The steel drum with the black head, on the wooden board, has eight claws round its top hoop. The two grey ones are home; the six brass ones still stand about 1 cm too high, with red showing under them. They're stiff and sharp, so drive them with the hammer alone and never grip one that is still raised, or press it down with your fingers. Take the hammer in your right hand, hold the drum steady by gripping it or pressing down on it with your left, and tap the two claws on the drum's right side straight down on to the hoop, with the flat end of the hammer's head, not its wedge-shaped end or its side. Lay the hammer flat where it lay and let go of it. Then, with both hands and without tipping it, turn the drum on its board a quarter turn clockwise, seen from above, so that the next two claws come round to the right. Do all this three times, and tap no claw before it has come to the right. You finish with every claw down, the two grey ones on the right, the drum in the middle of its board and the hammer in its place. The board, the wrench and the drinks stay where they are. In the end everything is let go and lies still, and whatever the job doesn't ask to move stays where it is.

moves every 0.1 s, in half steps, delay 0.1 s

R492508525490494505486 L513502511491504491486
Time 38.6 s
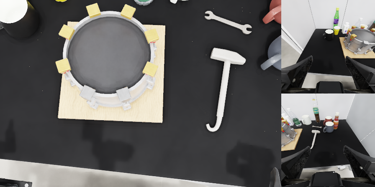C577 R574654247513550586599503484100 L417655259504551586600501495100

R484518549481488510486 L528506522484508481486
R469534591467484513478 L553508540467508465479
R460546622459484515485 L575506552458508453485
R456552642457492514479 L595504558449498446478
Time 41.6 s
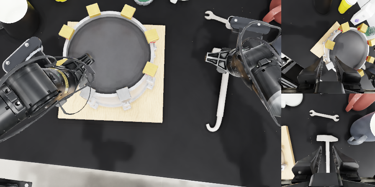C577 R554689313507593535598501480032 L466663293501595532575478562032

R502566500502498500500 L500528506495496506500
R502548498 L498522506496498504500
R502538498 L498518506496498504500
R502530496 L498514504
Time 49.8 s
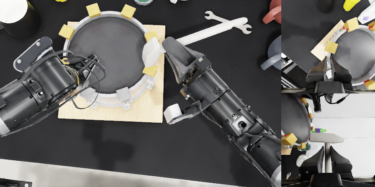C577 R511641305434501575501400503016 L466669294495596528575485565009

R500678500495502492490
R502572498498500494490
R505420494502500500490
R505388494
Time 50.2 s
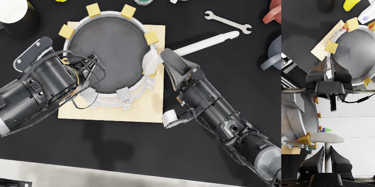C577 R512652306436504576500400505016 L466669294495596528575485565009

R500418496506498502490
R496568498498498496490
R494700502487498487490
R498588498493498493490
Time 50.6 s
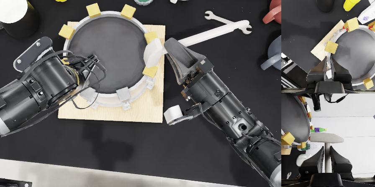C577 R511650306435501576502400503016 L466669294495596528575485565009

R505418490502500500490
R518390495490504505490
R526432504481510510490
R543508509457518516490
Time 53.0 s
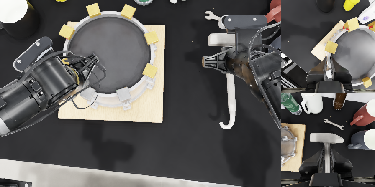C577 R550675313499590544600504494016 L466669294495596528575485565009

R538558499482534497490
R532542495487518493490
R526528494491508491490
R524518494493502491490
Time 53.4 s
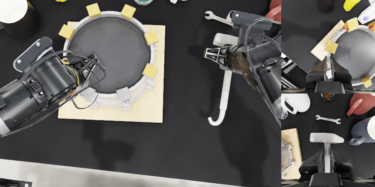C577 R552680314502592539598506480016 L466669294495596528574485565009

R524514494493500491490
R521516492493500491490
R523516492493500491490
R519514490493500493490
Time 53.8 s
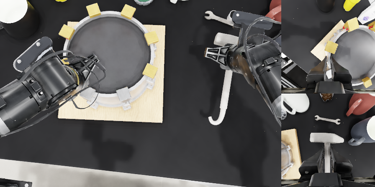C577 R553681315504592539598504480016 L466669294495596528574485565009

R513510491494502495490
R507508489494500497490
R503506492
R502502496
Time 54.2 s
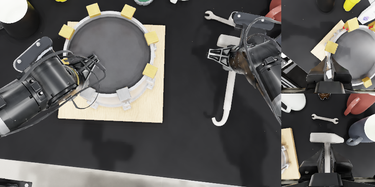C577 R554682314506593537598502480016 L466669294495596528574485565009

hold
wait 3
R500524500
R500548502
R498568502502500500490
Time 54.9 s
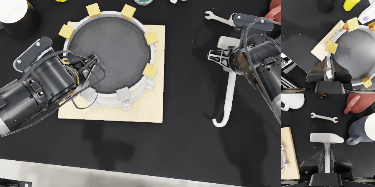C577 R555685313506593535598501480016 L466669294495596528574485565009

R498574504
R498562506506500502490
R497548508506498502490
R497534508506498502490
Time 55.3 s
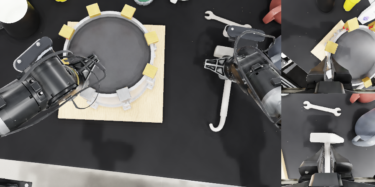C577 R555696312507593535598500480016 L466669294495596528574485565009

R497526508
R497518506
R496516504
R498508504
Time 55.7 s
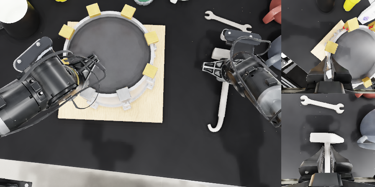C577 R555700313507593536598500481016 L466669294495596528574485565009

R498504502
R498502502502500502517
R498502502502500502517
R498502502502500502513
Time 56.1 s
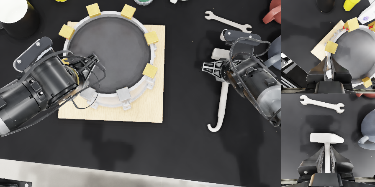C577 R555700314506592538598501481030 L466669294495596528574485565009

R500506498
R502508496
R502506494
R502486496
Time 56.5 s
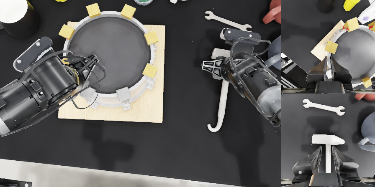C577 R554699314506592539598502481031 L466669294495596528574485565009

R502466496
R486420501498494498500
R470382506498486500500
R427370512498464500500
R385376514496442500500
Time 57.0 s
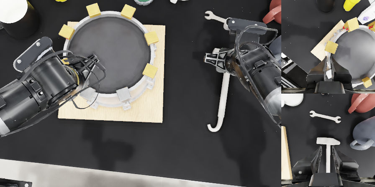C577 R552683317504591540599501487031 L466669294495596528574485565009

R357388514494428500500
R349396512492422503500
R345410513492418503500
R341420513492414503500
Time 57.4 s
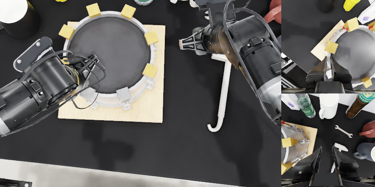C577 R529663322487591539596502527031 L466669294495596528574485565009

R343454513496420498500
R349486512502428494500
R386524507500450494500
R422546504495468492500
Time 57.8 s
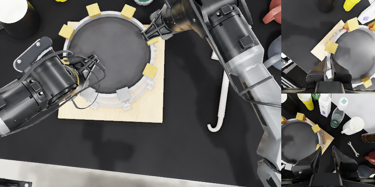C577 R506657326474591533579500562031 L466669294495596528574485565009

R460538497492484497500
R480522496494492498500
R487508493496494500500
R487504493
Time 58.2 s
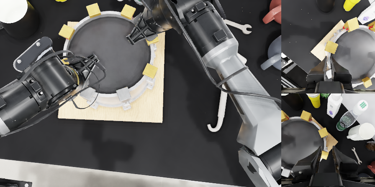C577 R503662327474592530576499566031 L466669294495596528574485565009

R489504493
R489504491
R491504493
R494504495
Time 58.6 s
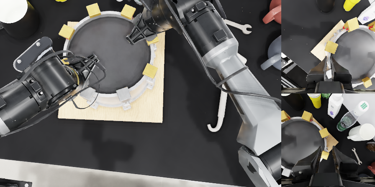C577 R502661326473592529575500566031 L466669294495596528574485565009

R496504496
R496502496
hold
hold
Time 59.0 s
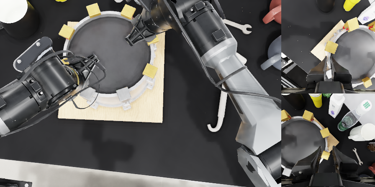C577 R501662326473592529574501567031 L466669294495596528574485565009

hold
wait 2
R496512504498502498500
R491526509496502496500
R489532511496502496500
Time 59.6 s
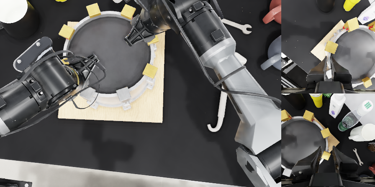C577 R500663326473592528574501567031 L466669294495596528574485565009

R491534511496502494500
R495526508
R497518508
R501514508
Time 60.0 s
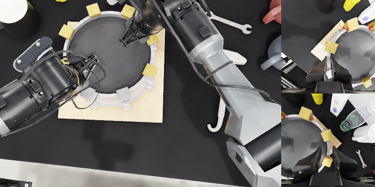C577 R499668327475594525574502567031 L466669294495596528574485565009

R501510508500502498500
R501506508502502498491
R503502508502502498491
R504500506502502498495
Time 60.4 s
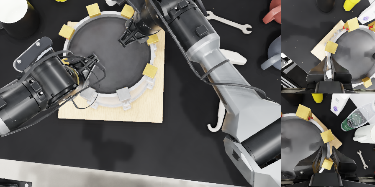C577 R498670327475594524574502567023 L466669294495596528574485565009

R504498506
R504500504
R504500504
R502500502500500500478
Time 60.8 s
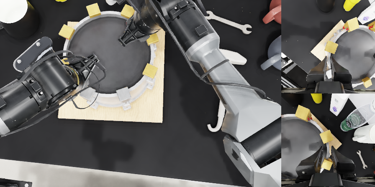C577 R498670328476594525575501567023 L466669294495596528574485565009

R502500500500500500478
R502500500500500500491
R500502500500500500493
R500500500500500500493
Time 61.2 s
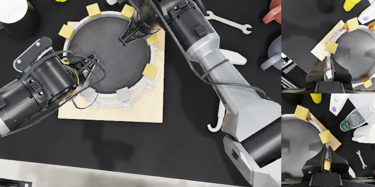C577 R499670328476594525575501567008 L466669294495596528574485565009

R500500500500500500493
R502494498 L498494502502504498493
R502488498502504502493 L498488504504506498493
R505490494500510500493 L495490506504514502493
R509490489498516500493 L493490511504518504493
R515490483498526500493 L489490517505526508493
R520490478498532498493 L486490521505532512493
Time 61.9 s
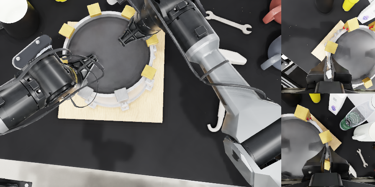C577 R499670327478594525578502562008 L465669295494596527578487561008

R522490474498538498493 L484488527505536514493
R522490474498542500494 L485488533505540514493
R522490472498544500494 L487488537503542514493
R522490472500546500494 L489488541503542512493
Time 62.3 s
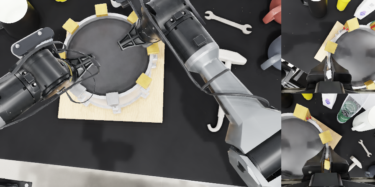C577 R502670322485595526589502546008 L462669298493596528589494544008

R522490472500546500494 L493488541503542510493
R520490472502546502494 L495488541501542508494
R520488470502546502494 L501488542500542504494
R518488470504546502494 L505488542500540502494
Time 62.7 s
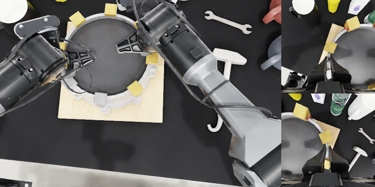C577 R503670317491595528597502524008 L459669303493596527598501522007

R515488469504546504494 L507486540500540500494
R513488465504546504494 L507488538502538500494
R509488463504544506494 L507488536504538498494
R505488463505544508494 L509486535504538498494
